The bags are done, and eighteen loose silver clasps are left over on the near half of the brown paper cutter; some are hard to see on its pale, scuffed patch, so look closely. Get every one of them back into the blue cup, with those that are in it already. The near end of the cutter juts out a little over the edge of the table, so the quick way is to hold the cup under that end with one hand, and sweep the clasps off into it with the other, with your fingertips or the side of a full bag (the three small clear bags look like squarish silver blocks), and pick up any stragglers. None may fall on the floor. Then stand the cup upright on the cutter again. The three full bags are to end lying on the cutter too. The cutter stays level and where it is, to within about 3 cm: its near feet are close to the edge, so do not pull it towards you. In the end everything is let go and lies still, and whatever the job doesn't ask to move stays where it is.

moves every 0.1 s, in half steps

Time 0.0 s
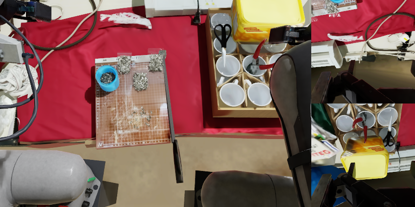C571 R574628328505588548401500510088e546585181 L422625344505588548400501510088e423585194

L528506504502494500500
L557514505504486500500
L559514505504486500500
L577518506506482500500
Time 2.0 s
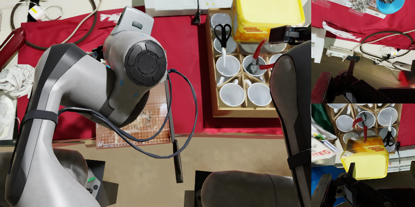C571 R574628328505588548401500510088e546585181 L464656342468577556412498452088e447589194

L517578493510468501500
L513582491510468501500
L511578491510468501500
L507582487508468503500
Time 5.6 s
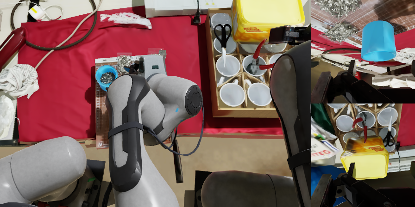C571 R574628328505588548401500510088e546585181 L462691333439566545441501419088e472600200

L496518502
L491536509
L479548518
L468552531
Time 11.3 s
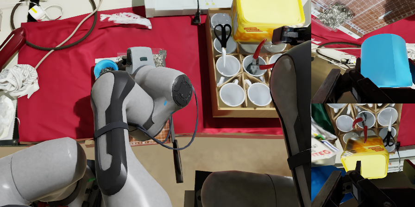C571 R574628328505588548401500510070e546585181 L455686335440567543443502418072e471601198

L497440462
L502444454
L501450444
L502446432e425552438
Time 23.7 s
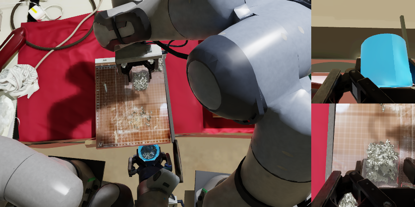C571 R482711341507591460401501485070e532577290 L488729282493566575400501490072e403635176

hold
hold
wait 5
R498502500500500502460
R500500500500500500460
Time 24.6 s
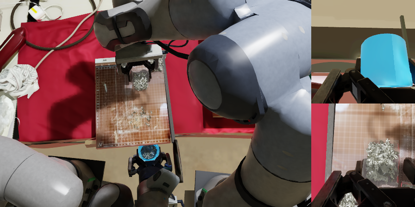C571 R482711341506591460401500485061e532577290 L488729282493566575400501490072e403635176

R500500500500500500460
R500500500500500500460
R500500500500500500462
R500500500500500500464
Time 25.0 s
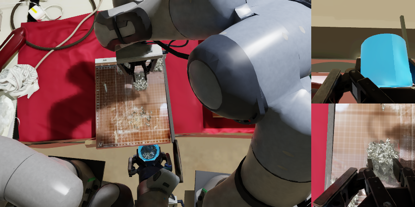C571 R482711341506591460401500485036e532577290 L488729282493566575400501490072e403635176

R500500500500500500464
R500500500500500500464
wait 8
R506480496500504500490
R509458489
R529458467500516500490
R550462446500524498490
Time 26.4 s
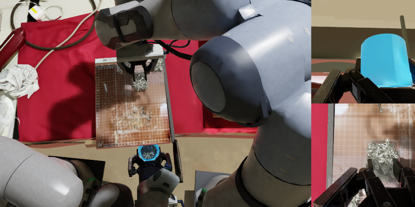C571 R482709339503591459401499489036e533575288 L488729282493566575400501490072e403635176

R559472437500526498490
R554498443502522496490
R538520455504518496490
R519526460504512496490
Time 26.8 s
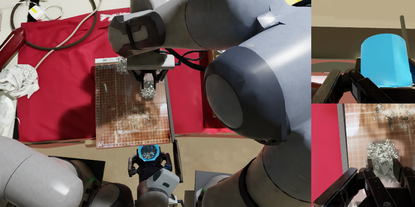C571 R490709332500591459400498498036e537570282 L488729282493566575400501490072e403635176

R507524461504508496490
R501510458502506496490
R496500450502506496490
R497500440502506496490
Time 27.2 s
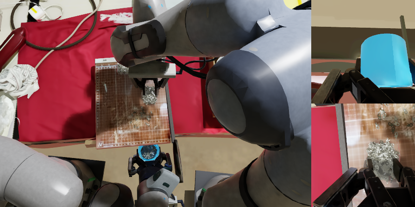C571 R490712327499591459400498499036e537569280 L488729282493566575400501490072e403635176

R499500434502504496490
R500500432
R500500432
R501500434
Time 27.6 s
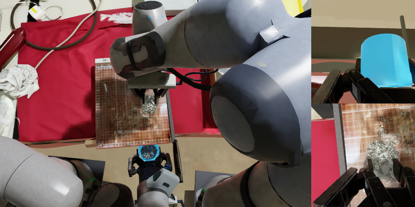C571 R490712319499591459400498499036e537567276 L488729282493566575400501490072e403635176

R499500436
R499500436
R499500436
R500500450
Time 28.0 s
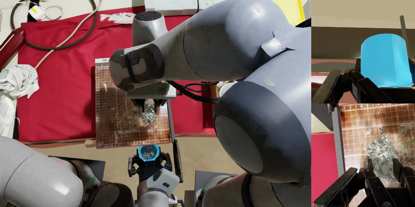C571 R490712311499591459400498499036e537565271 L488729282493566575400501490072e403635176

R500498452
R498498456
R497498458
R497498468
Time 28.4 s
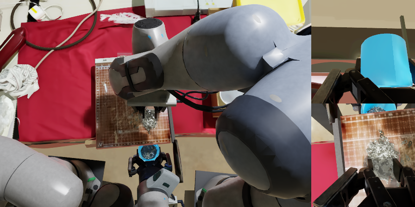C571 R490712306499591459400498500036e537563268 L488729282493566575400501490072e403635176

R498498470
R496498472
R496498470
R495498468
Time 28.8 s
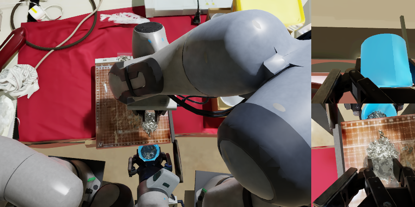C571 R490712304499591459400499500036e537563266 L488729282493566575400501490072e403635176

R495498468
R496498472
R496498478
R495498484
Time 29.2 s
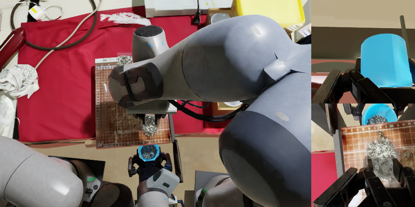C571 R491712301499591459400499500036e537562264 L488729282493566575400501490072e403635176

R495498486
R495498488
R495498490
R495498492
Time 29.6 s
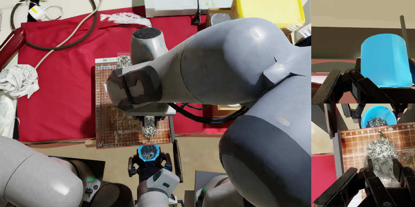C571 R490712300500591460400500500036e537562264 L488729282493566575400501490072e403635176

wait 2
R500498506
R500498506
R500498506
R500498506
R500498506
R500498506
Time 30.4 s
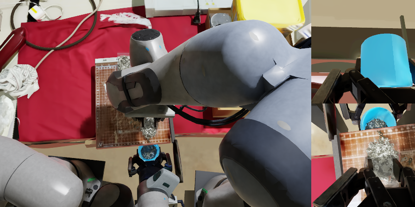C571 R490712299500592460400500501036e537562263 L488729282493566575400501490072e403635176

R500498504
R498498504
hold
hold
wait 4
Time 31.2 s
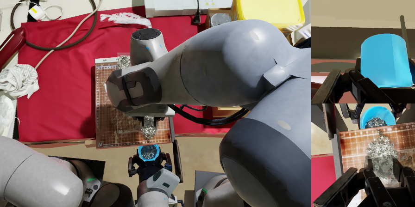C571 R490711300499592460400500501036e537562263 L488729282493566575400501490072e403635176

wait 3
R503502490
R503502482
R504502474
R505502465
R509502459
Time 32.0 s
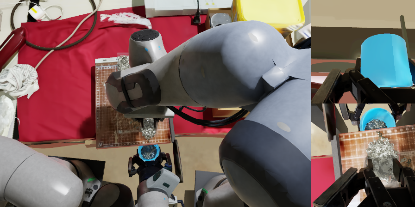C571 R489712298500592460400500500036e537562262 L488729282493566575400501490072e403635176

R509502457
R510500455
R510502455
R510502457
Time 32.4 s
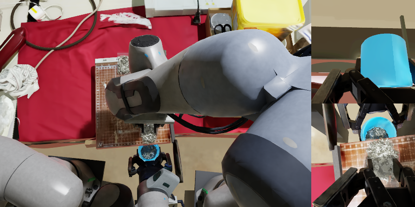C571 R490711294500591459400501501036e537561260 L488729282493566575400501490072e403635176

R511502459
R509502461
R509502463
R508480477
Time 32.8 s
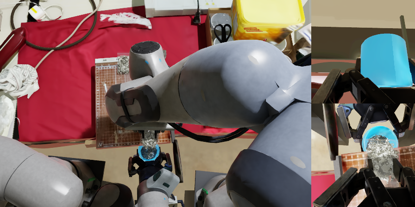C571 R490711290501591458400501501036e537560257 L488729282493566575400501490072e403635176

R505458494
R498456528
R492462555
R490474569
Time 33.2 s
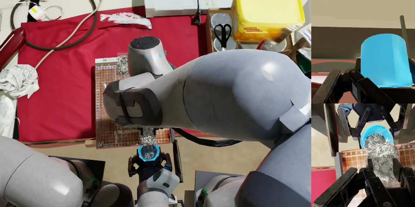C571 R489706293499592461400499501036e538560253 L488729282493566575400501490072e403635176

R489490585498498500490
R490502593496496498490
R488512593494496497490
R484520596492496497490 L488500499500490500490
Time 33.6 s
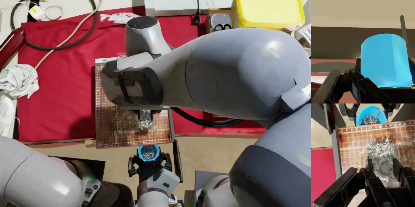C571 R487703305499593463400498499036e538561258 L488729282493566575401501490072e404635176

R482522598492498497490 L476500498500478500490
R484522596492498495490 L470500496498472502490
R484522598492498495490 L467500495498468502490
R482520600494498495490 L465502495498464500490e528502494
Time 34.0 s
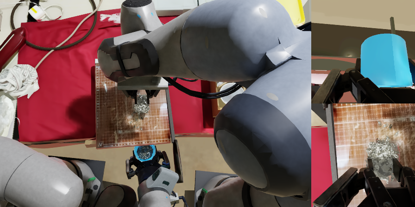C571 R484703319499593462400498497036e536564270 L484728282483565574403501477072e405635176

R484520594494500495490 L465504495498466500490
R488536573494500495490 L478504496498476500490
R494554553494500495490 L488502499500488500490
R501558518495502492490 L496502500
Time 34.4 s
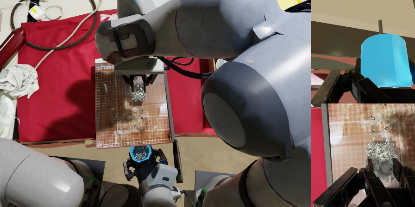C571 R481705328499592461400497497036e535568278 L481728282475566571406501466072e409634175

R505554492495502492490
R506540473498502494490
R505526461
R506518451
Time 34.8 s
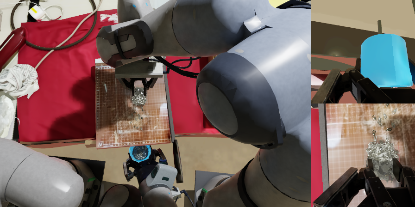C571 R481710326500591458400498496036e534570281 L480729282474566570406501465072e409634175

R505514441504502496490
R507508437504502496490
R509504435504504496490
R510504431504504498490 L502498502
